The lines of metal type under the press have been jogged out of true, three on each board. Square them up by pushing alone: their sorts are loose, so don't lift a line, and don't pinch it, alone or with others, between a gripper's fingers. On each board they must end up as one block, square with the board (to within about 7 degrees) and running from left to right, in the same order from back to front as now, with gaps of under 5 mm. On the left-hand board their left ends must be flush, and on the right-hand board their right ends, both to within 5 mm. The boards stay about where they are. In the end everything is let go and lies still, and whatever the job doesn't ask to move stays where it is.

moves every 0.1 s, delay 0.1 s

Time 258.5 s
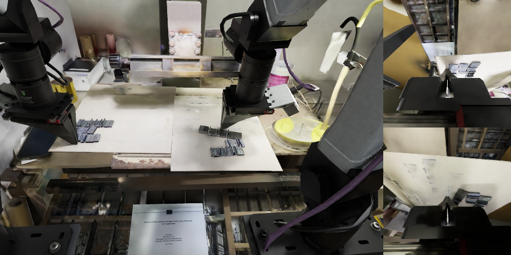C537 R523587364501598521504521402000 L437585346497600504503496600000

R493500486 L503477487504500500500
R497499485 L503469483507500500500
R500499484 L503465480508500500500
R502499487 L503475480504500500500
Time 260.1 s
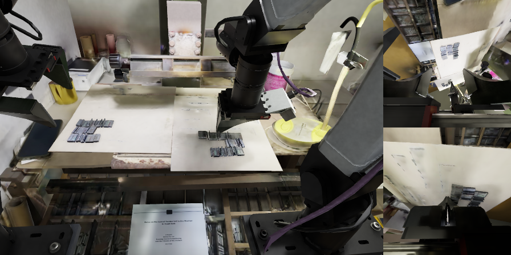C537 R521587360501598522504522403000 L437561345495594534503466594086

L502490497504500500500
L502493497
L502495497
L502496497
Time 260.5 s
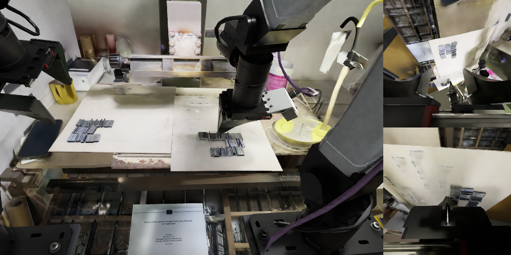C537 R521587360502598522504522402000 L437560345495593536503464593086

L502496496
L502496496
L502496496
L501498497
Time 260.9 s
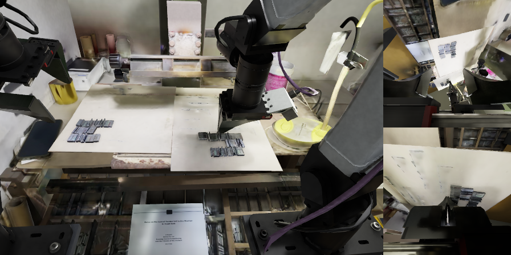C537 R521587360502598522505521402000 L437559345495592538503462593086

L500500498
hold
hold
hold
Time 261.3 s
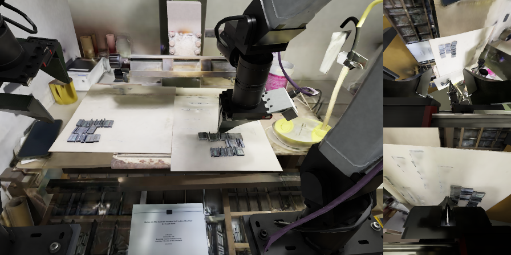C537 R521587360502598522505521402000 L437559344495593537503463593086

hold
R498496507503501502500
R497493513506501503500
R494484518508501504500
R491475523510500505500
R493473517510500505500
R496473510508500504500
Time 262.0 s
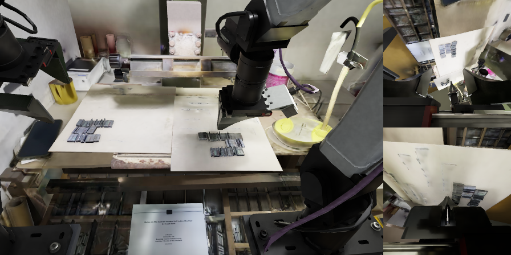C537 R520583363500596527505527404000 L437559344495593537503463593086

R498485493501498502500
R498496482495496500500
R490499471490490500500
R481496464487484500500
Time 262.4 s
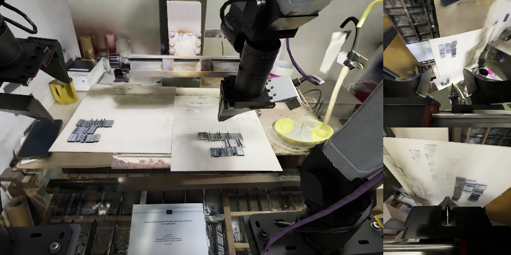C537 R521580359500596527508526404000 L437559344495593537503463593086

R474494461486479501500
R471492464486478501500
R478493476490484501500
R481502483489488500500
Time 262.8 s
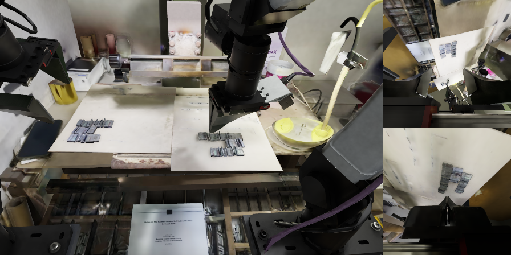C537 R513578349497599516529516406000 L437559344495593537503463593086

R482512488488491498500
R485512492489493498500
R488513497493496500500
R492512501495499501500
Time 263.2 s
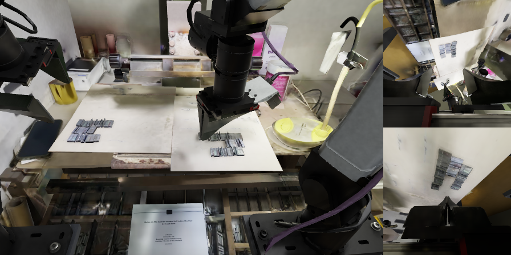C537 R509581346499600507537507407000 L437559345495593537503463593086

R493511502496500501500
R493512502497500501500
R493511503
R494510502498501502500
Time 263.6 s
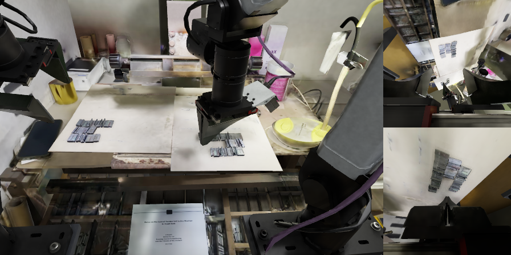C537 R510583345501600504538503407000 L437559345495593537503463593086

R496511499497501501500
R498512496496501500500
R500512495495502499500
R502513493495502498500
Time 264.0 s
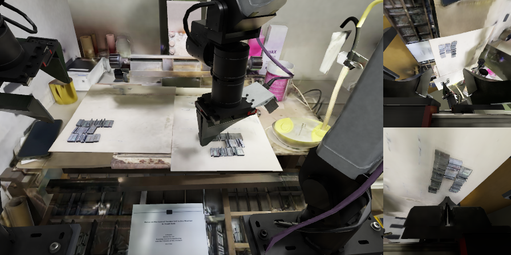C537 R510584345502600503538502407000 L437559345495593537503463593086

R501512494495502499500
R501510494496502499500
R500509495496502499500
R500509495496502499500
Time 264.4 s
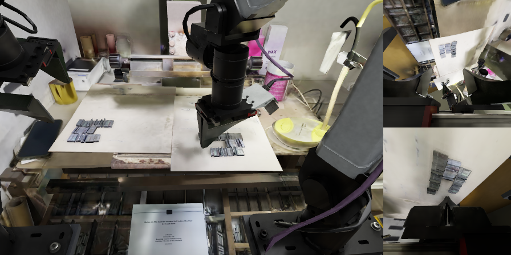C537 R510585345503600502538501407000 L437559345495593537503463593086

R500509495496502499500
R500509495496502499500
R500508496497502500500
R499504498
R498502500
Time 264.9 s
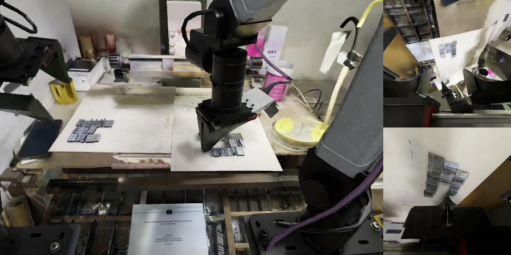C537 R511587343505600499537497407000 L437559345495593537503463593086

R497500502
R498500502
R498500502
R498500502
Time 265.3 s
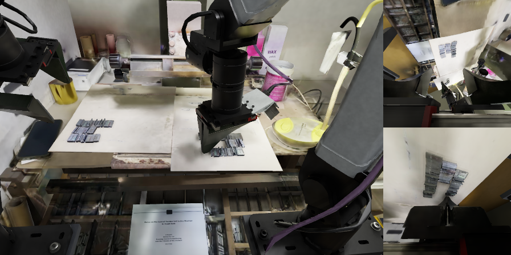C537 R511587343504600499536497407000 L437559345495593537503463593086

hold
hold
hold
hold
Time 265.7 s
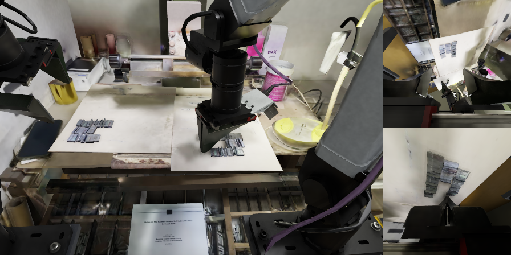C537 R510587343503600499536498407000 L437559345495593537503463593086

hold
R504500500
R507500500499500499500
R509500499
R510499500498499498500
R510499499498499498500
R508499499498498499500
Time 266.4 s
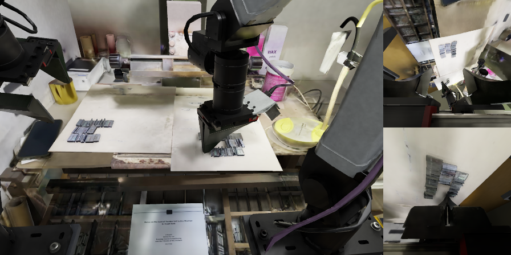C537 R512588344504600499534498406000 L437559345495593537503463593086

R507499500499497499500
R506499499499497499500
R506499499499497499500
R505499498499497499500
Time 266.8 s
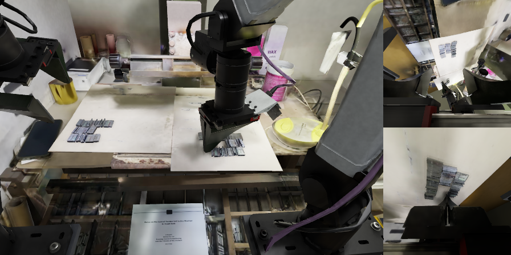C537 R512588344503600498535497406000 L437559345495593537503463593086

R505499499499497499500
R505499498
R505499498
R504499498
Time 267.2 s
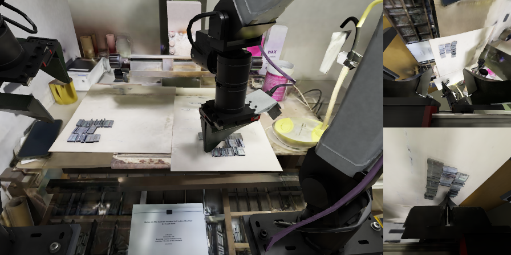C537 R512588344503600498536497407000 L437559345495593537503463593086

R503499498
R503499498
R503499498
R502499498
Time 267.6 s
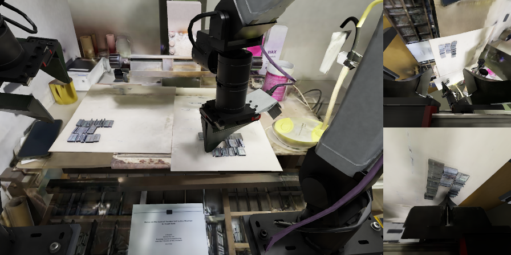C537 R512588344503600498537497407000 L437559345495593537503463593086

R502499498
R502499499
hold
hold
